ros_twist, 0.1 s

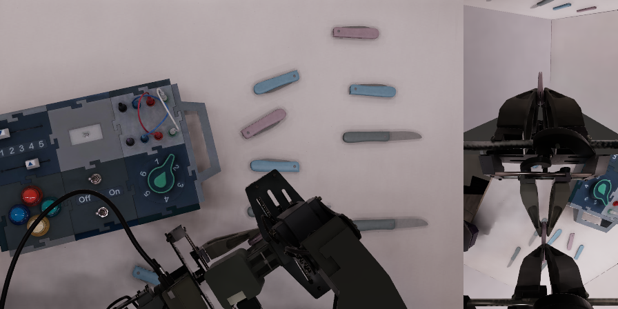R 253 -136 214, 0 0 -100, 86 51 0, 1. L 238 -110 192, 51 -86 -1, 86 51 -2, 9. Camera 301 -4 844, 8 -11 -99, -4 -99 11

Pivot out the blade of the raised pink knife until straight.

right_twist: {linear: {x: -0.003, y: -0.010, z: 0.048}, angular: {x: 0.09, y: -0.14, z: -0.01}}
right_gripper: {position: 0.000}
left_twist: {linear: {x: 0.000, y: 0.000, z: 0.000}, angular: {x: 0.00, y: 0.00, z: 0.00}}
left_gripper: {position: 0.000}
